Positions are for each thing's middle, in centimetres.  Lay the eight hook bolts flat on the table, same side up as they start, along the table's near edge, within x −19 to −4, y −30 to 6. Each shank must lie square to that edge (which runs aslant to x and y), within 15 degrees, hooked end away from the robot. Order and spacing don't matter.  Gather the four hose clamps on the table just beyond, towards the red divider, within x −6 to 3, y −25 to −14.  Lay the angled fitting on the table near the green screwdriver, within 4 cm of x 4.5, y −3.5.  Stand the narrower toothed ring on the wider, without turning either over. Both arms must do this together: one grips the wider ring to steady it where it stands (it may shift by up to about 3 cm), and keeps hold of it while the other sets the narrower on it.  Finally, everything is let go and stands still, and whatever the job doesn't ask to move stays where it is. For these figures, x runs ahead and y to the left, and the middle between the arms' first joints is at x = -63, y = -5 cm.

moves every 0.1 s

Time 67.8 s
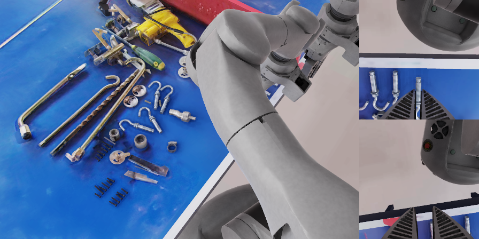C555 R579747456491599509432500427027e661646432 L539756442479597514442500418008e520620371

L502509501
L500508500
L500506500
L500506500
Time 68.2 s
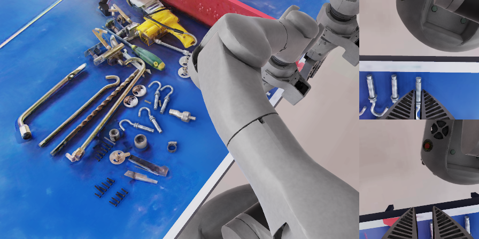C555 R579747456491599509432500427027e661646432 L539759442479597514442500418008e521622372

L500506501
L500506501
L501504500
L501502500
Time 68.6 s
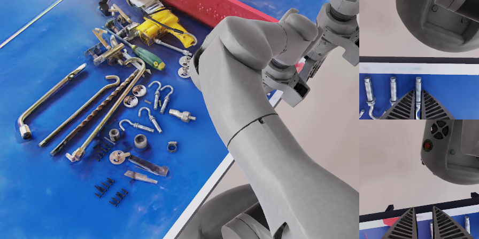C555 R579747456491599509432500427027e661646432 L539761442479597514442500418008e521623372

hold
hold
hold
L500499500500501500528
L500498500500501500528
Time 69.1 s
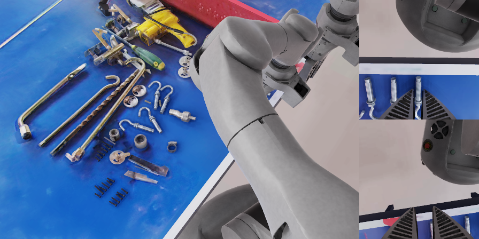C555 R579747456491599509432500427027e661646432 L539761442479597514442500419022e521623372

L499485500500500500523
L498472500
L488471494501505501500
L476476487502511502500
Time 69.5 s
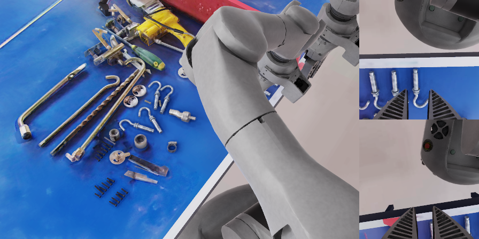C555 R579747456491599509432500427027e661646432 L537753440479596516437500422035e518616370

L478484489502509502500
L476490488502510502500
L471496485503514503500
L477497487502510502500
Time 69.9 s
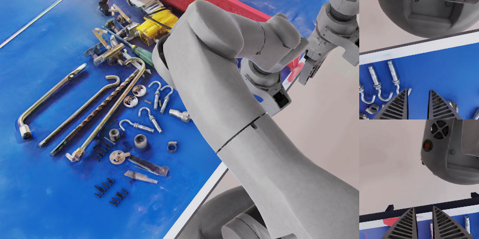C555 R579747456491599509432500427027e661646432 L527750435479595523425500433035e509609364

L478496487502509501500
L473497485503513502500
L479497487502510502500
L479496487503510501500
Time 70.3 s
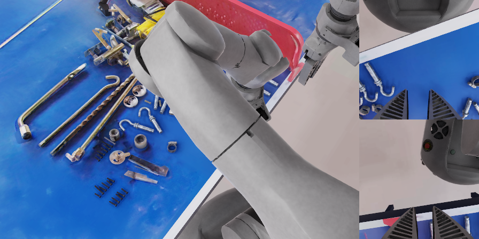C555 R579747456491599509432500427027e661646432 L518750430481594529416500446035e502604358

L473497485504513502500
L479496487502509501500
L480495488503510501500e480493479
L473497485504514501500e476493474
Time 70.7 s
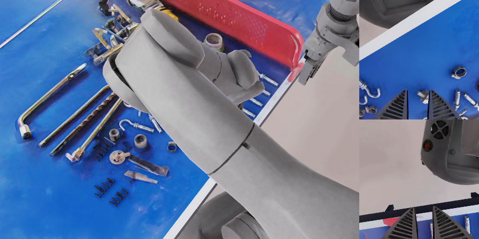C555 R579747456491599509432500427027e661646432 L509750424484592537408499461035e496600352

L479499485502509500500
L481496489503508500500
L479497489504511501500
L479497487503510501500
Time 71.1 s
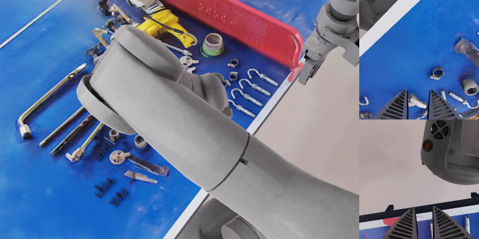C555 R579747456491599509432500427027e661646432 L500750419489590542403499476035e489598344

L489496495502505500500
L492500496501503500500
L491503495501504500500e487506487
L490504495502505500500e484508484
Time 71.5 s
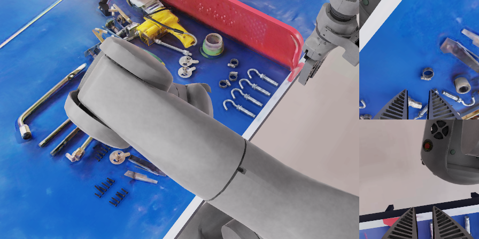C555 R579747456491599509432500427027e661646432 L496751417491589545402499483035e486599340

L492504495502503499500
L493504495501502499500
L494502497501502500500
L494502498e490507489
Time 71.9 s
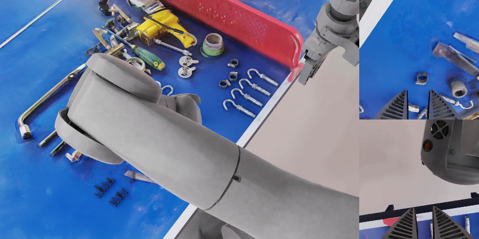C555 R579747456491599509432500427027e661646432 L494752415494588546401500487035e483601337

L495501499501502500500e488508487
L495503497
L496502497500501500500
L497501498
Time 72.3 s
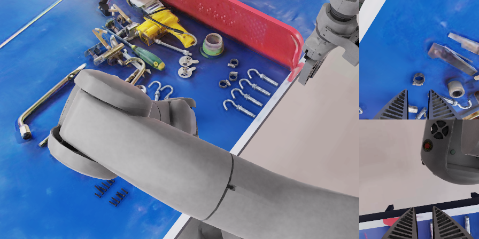C555 R579747456491599509432500427027e661646432 L492753414494588547401500489035e480602334

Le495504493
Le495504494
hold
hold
